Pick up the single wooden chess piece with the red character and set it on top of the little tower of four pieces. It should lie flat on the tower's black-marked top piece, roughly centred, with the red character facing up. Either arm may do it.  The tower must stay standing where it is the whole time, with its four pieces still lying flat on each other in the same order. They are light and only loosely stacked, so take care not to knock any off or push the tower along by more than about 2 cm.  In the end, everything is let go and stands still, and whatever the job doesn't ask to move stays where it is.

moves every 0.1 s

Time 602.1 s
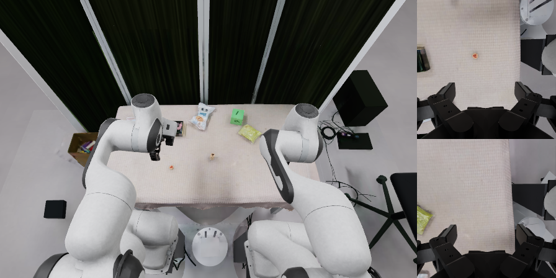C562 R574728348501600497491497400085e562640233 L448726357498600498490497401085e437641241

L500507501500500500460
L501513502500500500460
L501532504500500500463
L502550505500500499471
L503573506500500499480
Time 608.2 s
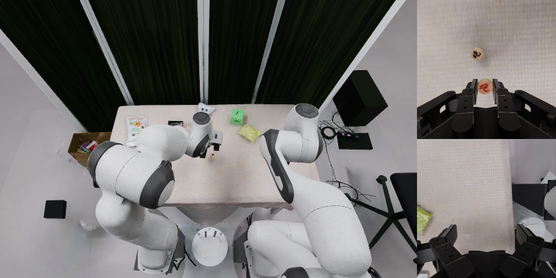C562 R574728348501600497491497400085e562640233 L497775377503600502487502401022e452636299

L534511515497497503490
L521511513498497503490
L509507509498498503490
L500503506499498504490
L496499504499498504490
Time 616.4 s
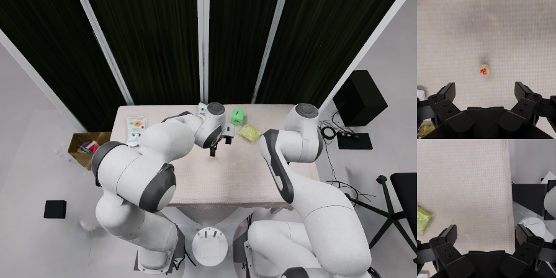C562 R574728348501600497491497400085e562640233 L506765379500600500489500401085e453636297

hold
hold
hold
hold
hold
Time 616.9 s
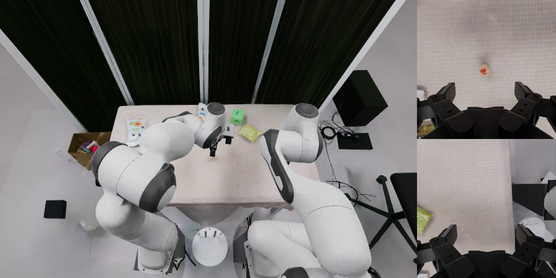C562 R574728348501600497491497400085e562640233 L506765379500600500489500401085e453636297

hold
hold
hold
hold
hold
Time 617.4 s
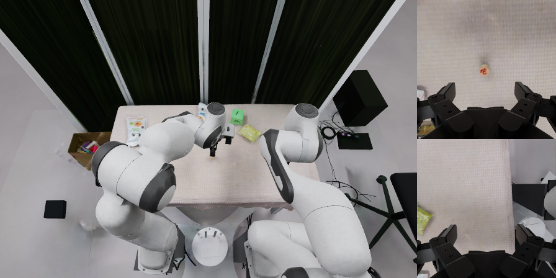C562 R574728348501600497491497400085e562640233 L506765379500600500489500401085e453636297

hold
hold
hold
hold
hold
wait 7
done
